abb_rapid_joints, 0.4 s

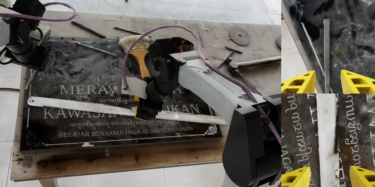R joints 19 114 84 -54 -16 -68, 357 -135 58, 1 30 -95, 100 -2 0, 47. L joints -16 122 98 -49 -1 -5, 461 181 65, 28 -6 -96, -20 -98 0, 31. Camera 2 7 719, 51 -19 -84, -1 -98 22
T_ROB_R: MoveAbsJ [19.5,113.6,84.0,-53.9,-16.2,-68.3], vmax, fine, tool0;
T_ROB_R: g_MoveTo 46.7;
T_ROB_L: MoveAbsJ [-16.1,122.4,98.4,-49.1,-1.3,-4.5], vmax, fine, tool0;
T_ROB_L: g_MoveTo 30.8;

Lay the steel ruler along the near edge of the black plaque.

T_ROB_R: MoveAbsJ [19.5,113.8,84.1,-54.2,-16.2,-68.2], vmax, fine, tool0;
T_ROB_R: g_MoveTo 46.0;
T_ROB_L: MoveAbsJ [-15.9,122.6,98.2,-48.7,-1.2,-4.4], vmax, fine, tool0;
T_ROB_L: g_MoveTo 29.9;
